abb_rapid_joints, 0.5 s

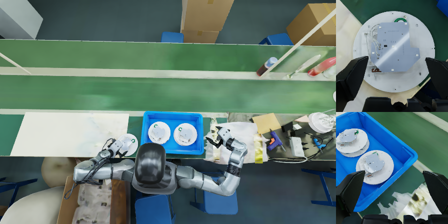R joints 25 -78 -51 3 50 22 78, 226 -303 228, 54 60 -59, 73 -68 -2, 82. L joints -57 119 -118 -22 -56 -27 -13, 132 249 49, 43 -41 -80, -68 -74 1, 81. Camera 50 -43 1041, 33 0 -94, 6 -100 2
T_ROB_R: MoveAbsJ [24.9,-77.6,-50.9,3.2,50.1,21.6,78.5], vmax, fine, tool0;
T_ROB_R: g_MoveTo 81.8;
T_ROB_L: MoveAbsJ [-56.6,119.4,-118.0,-21.5,-56.0,-26.9,-13.3], vmax, fine, tool0;
T_ROB_L: g_MoveTo 81.1;

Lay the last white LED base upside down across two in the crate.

T_ROB_L: MoveAbsJ [-56.9,112.3,-120.8,-20.4,-58.4,-28.8,-6.0], vmax, fine, tool0;
T_ROB_L: g_MoveTo 81.8;
